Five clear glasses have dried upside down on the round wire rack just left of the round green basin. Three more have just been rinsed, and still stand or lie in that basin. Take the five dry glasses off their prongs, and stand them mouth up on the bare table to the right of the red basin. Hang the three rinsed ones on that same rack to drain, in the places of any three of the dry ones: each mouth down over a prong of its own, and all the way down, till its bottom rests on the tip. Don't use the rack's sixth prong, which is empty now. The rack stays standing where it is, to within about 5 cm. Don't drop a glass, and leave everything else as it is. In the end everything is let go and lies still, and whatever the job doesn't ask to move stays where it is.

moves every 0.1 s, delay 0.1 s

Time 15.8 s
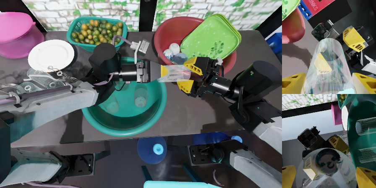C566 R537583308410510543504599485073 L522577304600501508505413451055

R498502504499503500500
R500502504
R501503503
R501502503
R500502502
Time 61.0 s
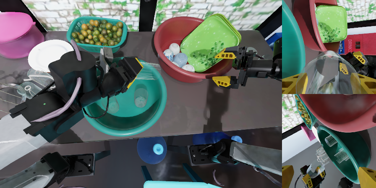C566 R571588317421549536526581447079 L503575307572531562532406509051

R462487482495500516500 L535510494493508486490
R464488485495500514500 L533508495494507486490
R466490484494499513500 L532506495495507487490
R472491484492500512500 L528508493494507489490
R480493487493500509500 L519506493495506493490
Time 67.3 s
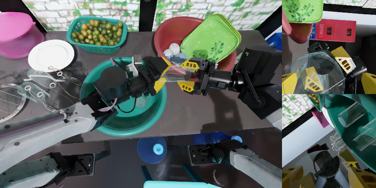C566 R539587308412532536506581441055 L523576307588503548497401511078

R533484505509500495490 L465502501501496505500
R534479505513498492490 L463500503503495507500
R532470504518495490490 L465511503504495514500
R532466504521494489490 L467520503503495519500
R532469504521493488490 L467522503504495521500
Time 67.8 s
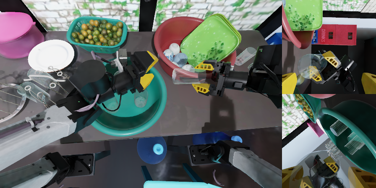C566 R553588308418544538511576436055 L511572309584508553504400508078

R532472505521493487490 L467516504507496521500
R533474506521493486490 L467512505508496521500
R534475506520494485490 L468509507508496521500
R535478507519495484490 L468503508509497520500
R536480507518495484490 L467502509509497519500
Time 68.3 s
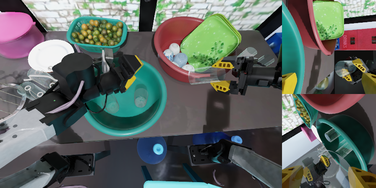C566 R569583308426554539527578443055 L499578310575530559533406506078

R536483507516495484490 L467503508509497519500
R537484508515495484490 L468505507508497520500
R540485509515496482490 L464505508507496522500
R544486509514496481490 L460505510507496523500
R536487507512497483490 L466503510507496519500
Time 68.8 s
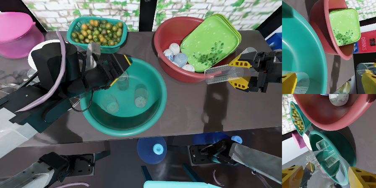C566 R582581309436564542542576450055 L488580312565543562553415503078

R537489509511496483490 L465504509506497520500
R540490509510497482490 L462507508504497521500
R536490509509498485490 L465506507504497518500
R537492509507498484490 L465505507504498519500
R539493511507498483490 L461506506502498520500
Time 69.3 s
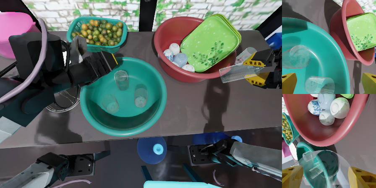C566 R596581312449573546558568456055 L476582314552554566571429502078

R535493510506499486490 L465506506502498518500
R534494511506499486490 L467506506502499517500
R534493512506499485490 L468509505500499517500
R540495516506500483490 L462511506497499518500
R543498518505500482490 L458512506496499520500
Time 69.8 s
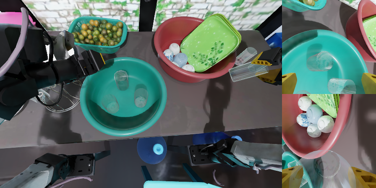C566 R609583316462580547569558457055 L465582316540562568583444502078

R546500518504501482490 L456514507495499520500
R534497513504501486490 L468512505497500516500
R534498513503501486490 L467512504495500515500
R536499517503501485490 L463513503492500516500
R542502521503501483490 L457514504491500517500
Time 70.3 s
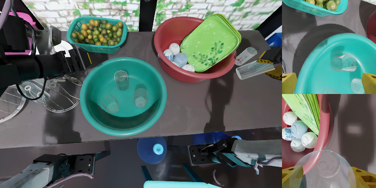C566 R623587324480585549579543457055 L450585318525572565592462506078

R533500515502501487490 L468512503493501514500
R532500515501502487490 L468512502492502513494
R535500520502502485490 L464512501489501513494
R540502525502502483490 L457514502487501514500
R530500517501502487490 L468513501490501511500
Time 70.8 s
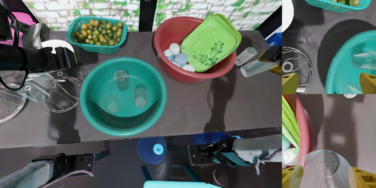C566 R634593330494587549584531455055 L438586319515580558597476509073

R526500517500501488490 L470512500490502510500
R526498520501501487490 L470512498488502509500
R530502527501501485490 L462512499485501510500
R532507529499502485490 L458514498482501510500
R527504524499502487490 L464513498485502509500
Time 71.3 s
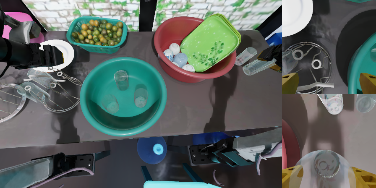C566 R644601339509588546586516451055 L424588320506590543599489511073

R526503522500502488490 L466513498485502508500
R526501521500502488490 L468512496483502507500
R526504523501502487490 L465512497480501506494
R524509521500502488490 L463514496479501506494
R517503514500501491490 L473513497485501505500
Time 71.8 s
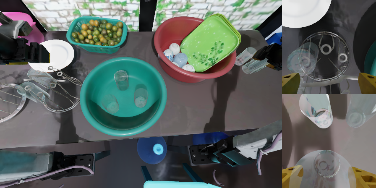C566 R651608346519588544586507449055 L413590319501597526599496510069

R514506509499501493490 L476515496486501505500
R513505509501500493490 L479515493485501504500
R512507509501500494490 L478517493484501503500
R507509504499500496490 L482517493487500503500
R504513502498500498490 L487517493490500502500
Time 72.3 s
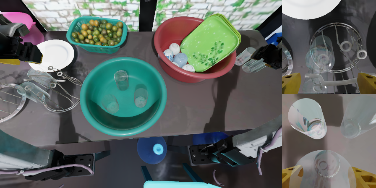C566 R655612350526586544585501447055 L406592319498599512600501509068

R503512502 L490517492491500502500
R504511502499499498490 L491518492491500501500
R504510501 L492520491491500501500
R504510501499500497490 L492521491490499500500
R504510501 L493523490490499500500
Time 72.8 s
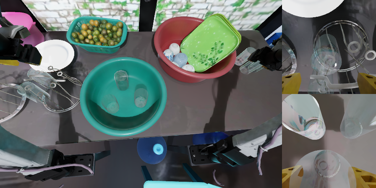C566 R656616351528586544585500447055 L403594319495600509600504508068

R503510501 L493524490490499500500
R502507501 L494523490490499500500
R502504501 L495521490490499500500
R503501501 L495520491491499499500
R503500501 L496519491491499499500
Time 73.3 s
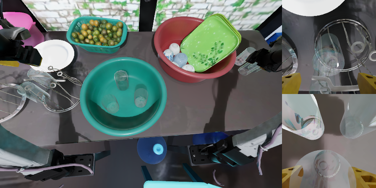C566 R656619351528586543585499447055 L402595319495600507600505508068

R503500501 L496519491491499499500
R503500501 L496518491492499499500
R503500501 L497516491493499499500
R502499501 L498509494495500500500
R501498501 L500503497
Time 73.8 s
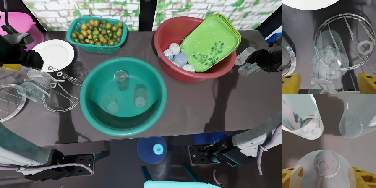C566 R657619351529586542585498447055 L401599317496600501600504508068

R501497501 L500501498
R501498501
R501498501
R501498501
R501498501
R500498501
R500498501
R500498501
R500498501
R500498501
R501498501
R500498501
R500498501
hold
R501498501
R500498501
R500501500 L502506500
R500505500 L503512499499499500500
R500508499 L502513501
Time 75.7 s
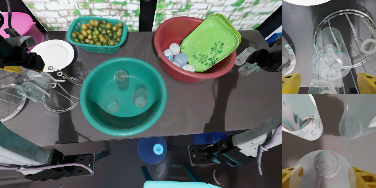C566 R657619351530585543585497447055 L401602316496600498600504508068

R498513497 L500509503
R497514495 L499504503503499501500
R496518494497500502490 L499503502503499501500
R495521493496500503490 L499501503503499501500
R495522492496500503490 L500500503504499501500
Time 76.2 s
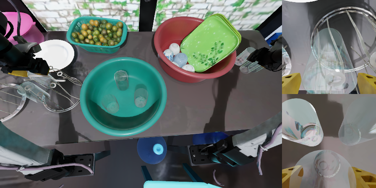C566 R658618353531583546585497447055 L401608316497600496600504508068

R494523492496500503490 L500501503504499501500
R494523492496500503490 L500501503504499501500
R495523492496500503490 L500499503504499501500
R495521492496500503490 L500498502504499501500
R495519492496500503490 L500497503503499501500
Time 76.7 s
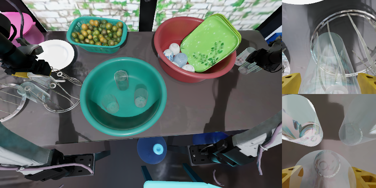C566 R658620353531583546585497447055 L401611316496600497600504508067

R494518492497500503490 L501498502
R494517492497500503490 L501498503
R494517491496500503490 L500498503
R494515492496500503490 L500498502
R496512493497500502490 L500498502
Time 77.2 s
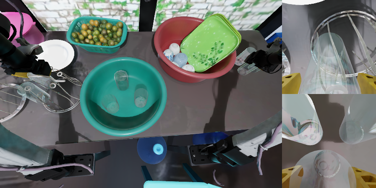C566 R658622353531584545585497447055 L401611316496600497600504508067

R497509495 L500498502
R498505497 L500498502
R498505497 L500498502
R498505497 L500498502
R498505498 L500498502
R498505498 L500498502
R498505497 L500498501
R498505497 L499498501
R498505498
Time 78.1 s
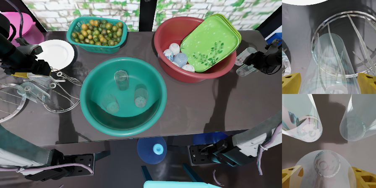C566 R657623352530584544585497447055 L401611316495600498600505508067

R499505498
R498505498
R499504498
R499504498
R499504498499500501521 L500499501501500500473
R498504498499500501521 L500499501501500500473
R499502499500500501514 L501500499500501500487
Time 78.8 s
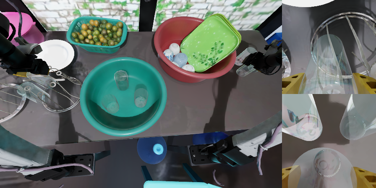C566 R657625351529585543585497447067 L401611317495600499599505510055

R502495503 L501500498499502500487
R502494503 L501500498499502500487
R503494503 L500500498
R504479505502500499500 L500489501500501500490
R505463506503500498500 L499478505502501501490
R507448509504500497500 L500467507504501502490
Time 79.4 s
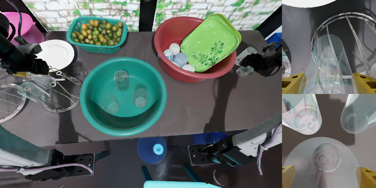C566 R656626350528587540585497447074 L401609317495600499599505510055

R508440510506500496500 L500464509505501503490
R506434508507499497500 L502465507505501504490
R500500500500500500500 L500500500500500500490
R500500500 L500500500500500500490
R497506495 L500501498
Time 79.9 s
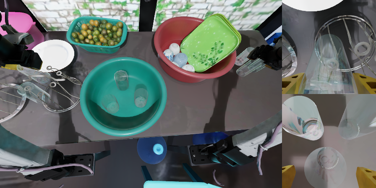C566 R657616351527587540585498447074 L402601317494600502599506509055

R499498497 L500495500
R500497499 L500495501
R500497500 L500495502
R501481501 L501485504504500503490
R502465502 L502474506507500506490
R504448507504500498500 L504465505509500509490
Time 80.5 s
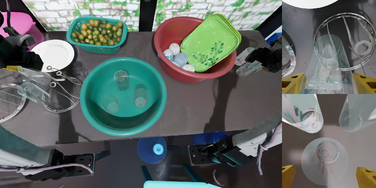C566 R655615348524590535585498448074 L402600317493600502599507510055

R505440509507500497500 L506458503511500512490
R495453500507498504500 L507456499511500513490
R487463494507497510500 L507458496511499513490
R479470491509496514500 L506458494512498512490
R478466491512496515500 L506457492513498511490
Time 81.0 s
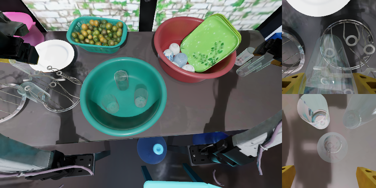C566 R651604347514592536587506450074 L406587317480597514598519509055

R477463490513497515500 L508457491516498508490
R474467489512497517500 L512458491519498505490
R472473488510497518500 L520471494518500498490
R470478487509497519500 L527488496514502492490
R470480487508497518500 L533501501511503487490
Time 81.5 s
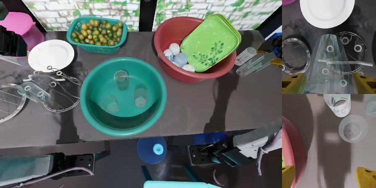C566 R642597342493590544585529455074 L411572314475589537597521515055

R470479487508498518500 L538506504510505484490
R470478487508498517500 L542505504510506482490
R469478487508498517500 L543502503511506481490
R469479487507499517500 L543500502510506481490
R469479487506499517500 L544501501509506481490
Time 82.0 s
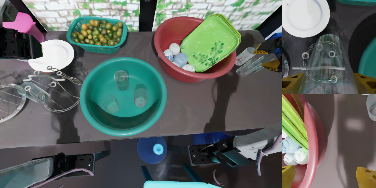C566 R631594338474585546578547459074 L424572315493586550599502510055

R467479486506499518500 L547502501509507480490
R465479485506499519500 L550503500509508479490
R471480487505500516500 L542502499506507481490
R470480488505500515500 L544502498505508481490
R467481487504500516500 L546502500505509480490
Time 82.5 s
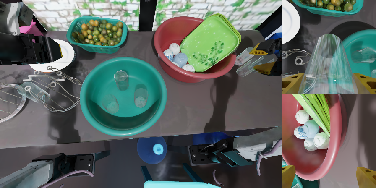C566 R620591332455577546567563461074 L440572315515578561598481501055

R470483488503500514500 L542502498504508482490
R468482489503500515500 L543502496503509482490
R464483488502500516500 L546502496503510481490
R466484490502500514500 L541501496502509483490
R464484490502500514500 L543502495501510482490
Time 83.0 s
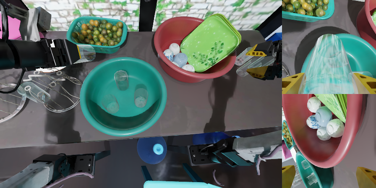C566 R608589326441567545553574459074 L456572314538567564591460488055

R462484489501500515500 L545502495501510482490
R466485490501500513500 L540502494500510484490
R465485490500500514500 L541503492498511483490
R463486488498500515500 L544503493499512482490
R467487490499500513500 L540502492499511485490
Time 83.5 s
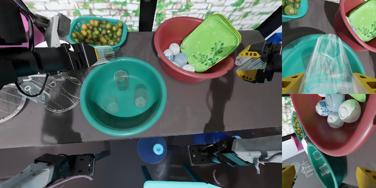C566 R596587322431559542542580457074 L471572314557554562580445476055

R466486490498501513500 L541504489497512485490
R463487488497501514500 L543503491497513484490
R467488490498501512500 L538503491497512485490
R467488490497501513500 L540508491495513485490
R465489490496501514500 L543512492494514485490
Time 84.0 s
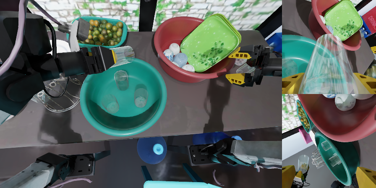C566 R583586318424552539532582452074 L484571311573540555564432464055

R469489491496501512500 L538514492493513488490
R467489490495501513505 L539516490491514488490
R465490489494502513505 L542513491492515487490
R468491488493501513500 L538512491492514489490
R467490487491502513500 L538516488491516489490
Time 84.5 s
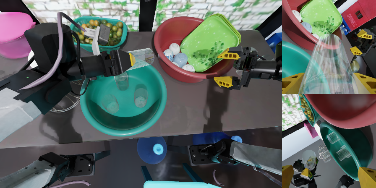C566 R570586315418545535522582447079 L499572310587527542545422457055

R465492488491501513500 L541515489492517488490
R469492488491501512500 L536514489492515490490
R471493488490501511500 L533517488490515491490
R473494490491502510500 L530514489491514492490
R474495490492501509500 L529514490492514493490
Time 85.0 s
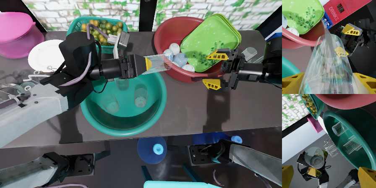C566 R559585313414539533515581443079 L511574308595514526525415453055

R479495490492501508500 L526514490492512494490
R486497492493501506500 L518510493494509496490
R489497494494501504500 L515507493495508496490
R489497496496501503500 L514505494497508496490
R490497497498501502500 L515505495497508496490
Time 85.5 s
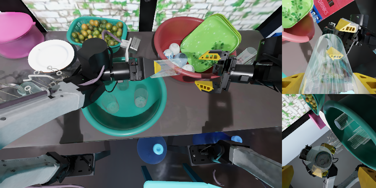C566 R552584311412536531510578438079 L517575306598507516514412455055

R491498497498502502500 L514506495497507497490
R492499497 L514504496497507497490
R492499497 L513501496498507497490
R492499497 L514500497499507497490
R495499498 L511498498500505497490
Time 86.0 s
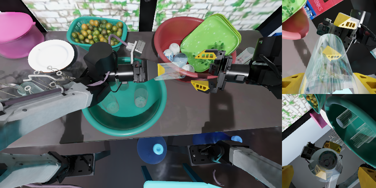C566 R549584311412535532508577437079 L520578305599504510508410458055

R498499497 L509496499501504498490
R499499498 L507495500501503498490
R499499498 L506495501502503499490
R499499497 L506496501502503499490
R499499497 L506496501502502499490
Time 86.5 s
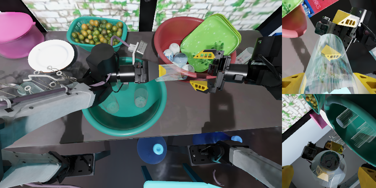C566 R548584311412535532507576436079 L521577304600503508506409458055

R499499498 L505497501
L503498500
L502498501
hold
hold
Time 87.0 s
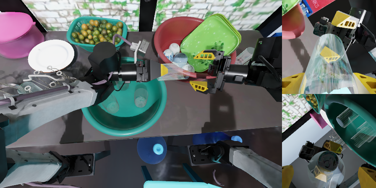C566 R548584310412535532507577437079 L522577304600502507505410458055

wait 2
R490499498500499501500
R482497496500498501500
R482498495
R486500498496501500500
R488502500496502500500
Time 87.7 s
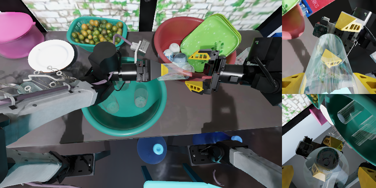C566 R542582309411533530509579439079 L522577304600502507505410457055

R490502501497502500500
R494502501497502500500
R495502502497502500494
R494501502498502500494
R493501502
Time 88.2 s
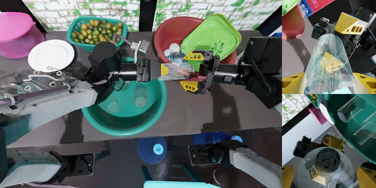C566 R538582309411533530508578438075 L522577304600502507505410457055

R493501502498503499500
R494501502499503499500
R497502502
R500502502
R502502502
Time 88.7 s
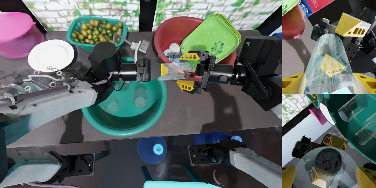C566 R535582309411534531508578437074 L522577304600502507505410457055

R501501502
hold
hold
R501501501499500500467
R501500501499500500467
R500499501500500500485
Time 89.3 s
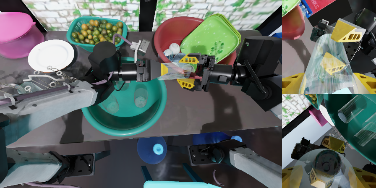C566 R536583309412535532508577437053 L522576305600502508505410457055

R500499501500500500488 L500501498
R500499501500500500488 L500502498
R500499501500500500488 L500501499
L500501498499501500525
L500501498499501500525
R508498502 L493501498499501500516
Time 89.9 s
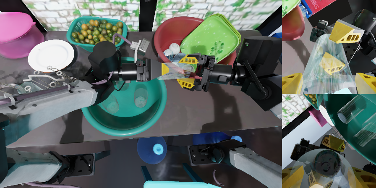C566 R536584310412535532508576436054 L522576305600502507505410456078

R516495503501501501490 L486502499
R523492503503500501490 L479502499499499501500
R525489504506498500490 L473503498
R532487504511496495490 L464502497498497505500
R536484503516493490490 L459502495497495508500
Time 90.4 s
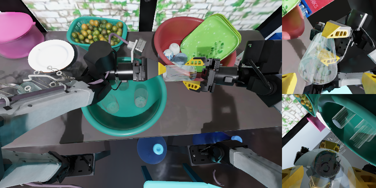C566 R546588310415542532507569428054 L517576305600504507506409458079

R529480502520491491490 L465501495499496507500
R526480503523489490490 L469502495501496507500
R526483501522489489490 L470507496500496508500
R533487501522489485490 L464508498499494510500
R538489502523488482490 L460505498500493511500
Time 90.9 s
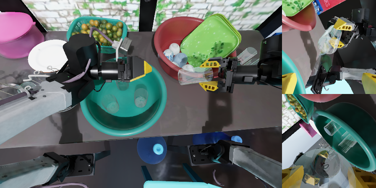C566 R558587308419551530520571433054 L507576304598515512519408465079

R533491504522489484490 L468501499503495509500
R534493505522489482490 L469497501505495509500
R538495503520490481490 L466496502504494510500
R533494504517491484490 L469495503505494508500
R535496505516491483490 L468494504507494509500
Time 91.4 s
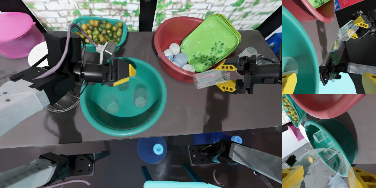C566 R574586308430564531543573447054 L494580303593532517536410474079

R538497504515491482490 L465498503504493511500
R534497503513493484490 L469499504504494510500
R536497504513493483490 L468497505505494511500
R539498504512493482490 L464499503503493512500
R534497504510494485490 L468499503504494511500
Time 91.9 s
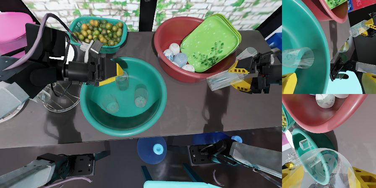C566 R588587309442574535561567458054 L483581303586546521550415482079

R535499503509494484490 L467499503504494512500
R538499504509495484490 L464501501502494513500
R534498504508496486490 L467501502503494511500
R536499506508496485490 L466502503503494512500
R540499508509496483490 L464503501501494513500
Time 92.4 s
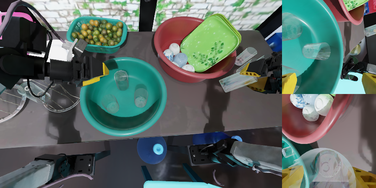C566 R600589309454581537572558463054 L473582303578557526561422487079

R546499509509496482490 L459503501500493515500
R534498506506496486490 L469504502501495512500
R534498507506497487490 L468506502499495512500
R538499510506497485490 L465509500497494513500
R546499512507499483490 L458509501496492515500
